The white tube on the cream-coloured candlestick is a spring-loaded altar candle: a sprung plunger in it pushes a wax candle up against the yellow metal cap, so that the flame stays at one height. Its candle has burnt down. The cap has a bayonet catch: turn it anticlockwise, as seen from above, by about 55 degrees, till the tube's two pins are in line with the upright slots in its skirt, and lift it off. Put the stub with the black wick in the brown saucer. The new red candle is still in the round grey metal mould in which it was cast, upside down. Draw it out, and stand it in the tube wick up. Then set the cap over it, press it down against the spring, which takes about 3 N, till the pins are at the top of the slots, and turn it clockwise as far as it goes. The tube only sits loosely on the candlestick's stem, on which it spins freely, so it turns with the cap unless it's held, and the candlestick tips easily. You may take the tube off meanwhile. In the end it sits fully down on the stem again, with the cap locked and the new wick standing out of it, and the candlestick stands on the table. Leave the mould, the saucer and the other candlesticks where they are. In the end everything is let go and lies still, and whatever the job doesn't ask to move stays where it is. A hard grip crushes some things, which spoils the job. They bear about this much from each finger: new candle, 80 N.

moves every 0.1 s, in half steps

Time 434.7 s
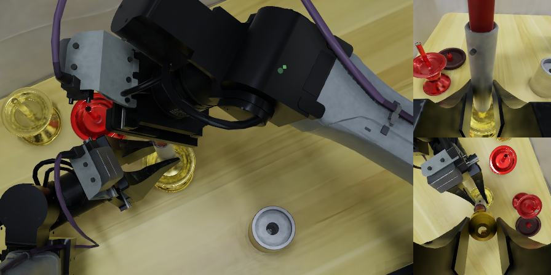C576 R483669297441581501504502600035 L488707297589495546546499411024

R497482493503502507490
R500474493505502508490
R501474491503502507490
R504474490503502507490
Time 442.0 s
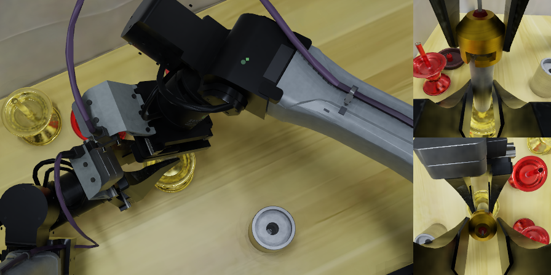C576 R483688295443578474463504593035 L488707297589495546546499411024

R499512506504536500490
R499514509506548499490
R500514512507558497490
R500514512505562496490
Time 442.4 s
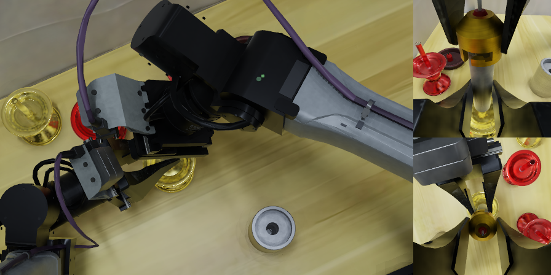C576 R483688295438577485481503598035 L488707297589495546546499411024

R502514513505566496490
R502514513503566495490
R502514513505568496490
R503514511504568498490
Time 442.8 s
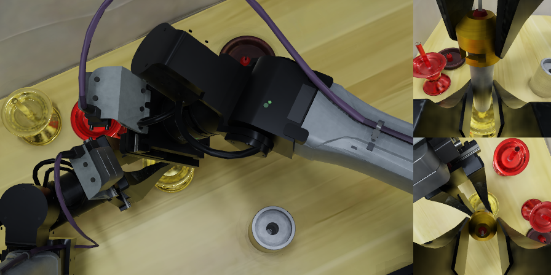C576 R483688296438578503508503600035 L488707297589495546546499411024

R503514511504568498490
R503512511503568499490
R504512509503568499490
R504512509503568499490
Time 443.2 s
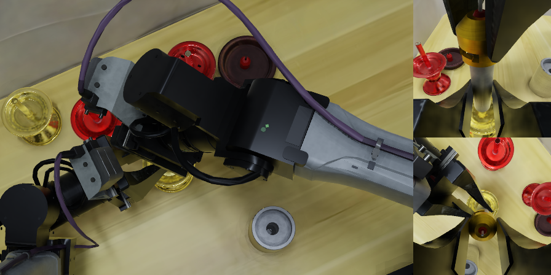C576 R483689297442579521536502593035 L488707297589495546546499411024

R504512509504568500490
R505512508503568502490
R505512508504562500490
R505512508503558499490
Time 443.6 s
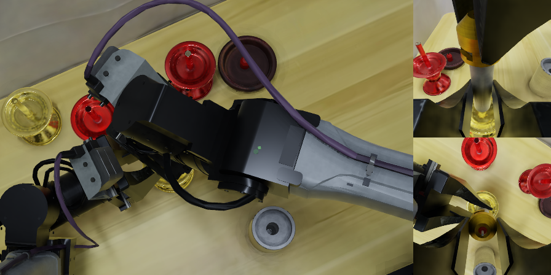C576 R484688297450578536559501580035 L488707297589495545545499411024

R503508507503542499490
R502502508503532499490
R504494509502526501490
R503486511503524502490 L497500505
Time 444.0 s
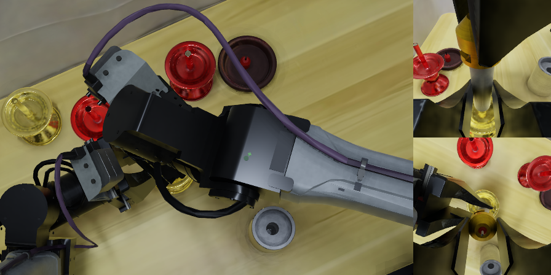C576 R484688297454580539565500576035 L488707297590495544544499410024

R503486511503522502490 L497500505
R503488511505520503490 L497500505
R502486513507518504490 L497500505
R502486513507518504490 L497500505
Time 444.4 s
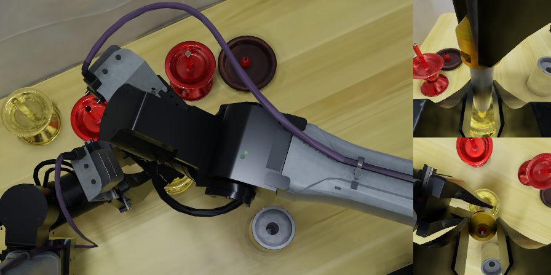C576 R484688297455581539566501575035 L488707297590495544544499410024

R502488513507518504490 L497500505
R502486513507518504490 L497500505
R500486512509516505490 L497500505
R499488513507514507490 L497500505
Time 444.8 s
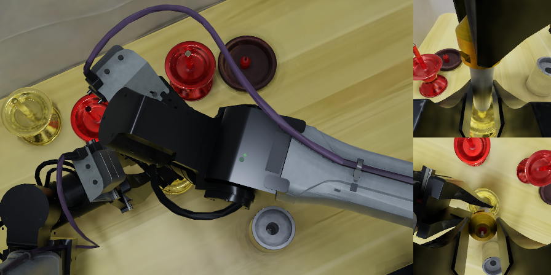C576 R485688296457581541568500573035 L489707296590495543543499410024

R497488512506512506490 L497500505
R497488512506508506490 L497500505
R497488512504504505490 L498502503
R496490510505502503490
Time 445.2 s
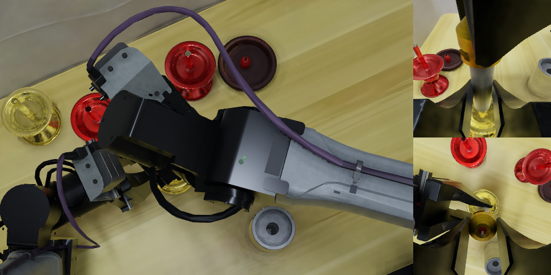C576 R485688297458580543571500570035 L489707297590495544544499410024

R496490507
R495490504
R496490507
R495492504
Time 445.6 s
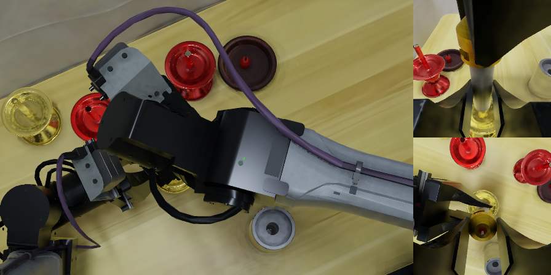C576 R485688297458579544572499570035 L489706297589495545545499411024

R494492501
R496494500
R494492501
R496494502
R496494502
R496494502
R496494500
R496494500
R496494500
R496494502
R496494502
R497494501
R497494501
